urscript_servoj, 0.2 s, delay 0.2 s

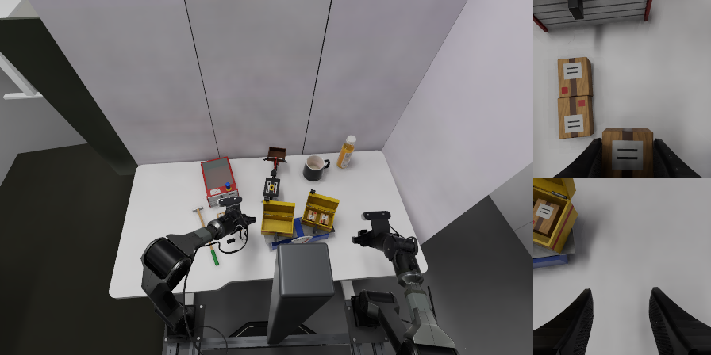R joints -8 52 -30 5 43 -14, 212 -325 177, 52 2 -86, 3 -100 0, 40. L joints -42 100 -56 31 38 -70, 314 130 94, 39 6 -92, 13 -99 -1, 34. Camera -127 34 1072, 55 -3 -84, -5 -100 0
servoj([-0.1318, 0.9053, -0.5269, 0.0941, 0.7557, -0.2372]) # right
rq_move(152) # right
servoj([-0.7247, 1.7450, -0.9725, 0.5387, 0.6646, -1.2278]) # left
rq_move(168) # left

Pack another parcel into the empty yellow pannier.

rq_move(153) # right
servoj([-0.9545, 1.6428, -1.0751, 0.4558, 0.8821, -1.1910]) # left
rq_move(178) # left
